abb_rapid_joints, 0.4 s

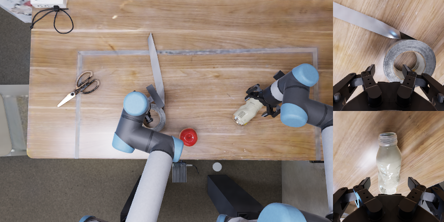R joints -199 -68 103 -103 -81 23, 517 -240 82, -29 27 -92, -69 -72 0, 85. L joints -199 -74 118 -134 -90 40, 514 216 65, 0 0 -100, -86 -51 0, 64. Camera 450 120 1199, 5 0 -100, -1 -100 0
T_ROB_R: MoveAbsJ [-198.8,-67.7,102.5,-103.4,-80.5,23.1], vmax, fine, tool0;
T_ROB_R: g_MoveTo 84.9;
T_ROB_L: MoveAbsJ [-198.9,-74.1,118.3,-134.1,-89.9,40.4], vmax, fine, tool0;
T_ROB_L: g_MoveTo 64.0;

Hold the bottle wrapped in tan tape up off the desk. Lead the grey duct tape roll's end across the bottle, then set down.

T_ROB_R: MoveAbsJ [-198.7,-66.4,103.2,-105.6,-80.5,23.1], vmax, fine, tool0;
T_ROB_L: MoveAbsJ [-199.0,-72.7,119.0,-136.2,-89.9,40.4], vmax, fine, tool0;
